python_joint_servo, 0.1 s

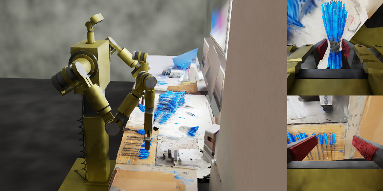R joints -59 83 -107 115 24 -143 -148, 405 -444 88, -2 -1 -100, -2 -100 1, 83. L joints -133 -81 162 -120 -57 111 -44, 287 166 68, -12 -10 -99, -78 -60 16, 36. Camera 524 -1774 851, -10 93 -34, 99 11 0
right.servo_j([-1.033, 1.444, -1.865, 2.012, 0.425, -2.489, -2.589])
right.gripper.move(0.083)
left.servo_j([-2.319, -1.422, 2.831, -2.099, -0.993, 1.936, -0.774])
left.gripper.move(0.036)

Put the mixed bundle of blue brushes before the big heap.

left.servo_j([-2.259, -1.441, 2.812, -2.092, -0.933, 1.971, -0.749])
left.gripper.move(0.000)
